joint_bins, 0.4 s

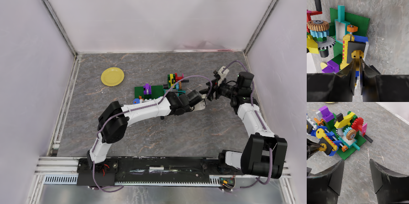R joints -8 73 44 -2 -54 -25, 345 -221 187, 61 73 -30, 77 -64 -1, 56. L joints -64 119 99 -42 -25 24, 290 -81 112, 56 -19 -81, -83 -21 -52, 6. Camera -160 0 962, 48 4 -88, 2 -100 -3

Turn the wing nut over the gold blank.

128 128 128 128 128 128 163 128 130 132 120 136 163 0
